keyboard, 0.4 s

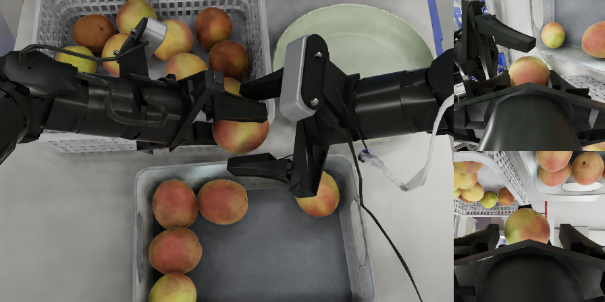R 11 567 328, -84 51 15, -14 5 -99, 75. L 1 571 335, 86 50 15, -51 86 7, 49. Camera 726, -2 88 47, 100 2 0

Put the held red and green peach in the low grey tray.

R> a3 f2 x11 L> x4
